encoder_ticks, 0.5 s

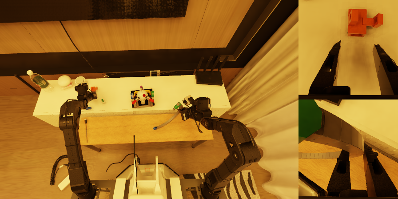R joints 10 78 -45 -13 18 -12, 374 -206 165, 55 47 -69, 51 -84 -16, 17. L joints 9 116 -83 -17 -3 -2, 564 405 44, 71 9 -70, 13 -99 0, 42. Camera 34 -14 982, 45 0 -89, -1 -100 0
2165,2939,1539,1904,2254,1915,17,2147,3370,1107,1849,2019,2025,42

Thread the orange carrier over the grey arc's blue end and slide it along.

2304,2957,1561,1702,2185,1956,0,2147,3370,1107,1849,2019,2025,42
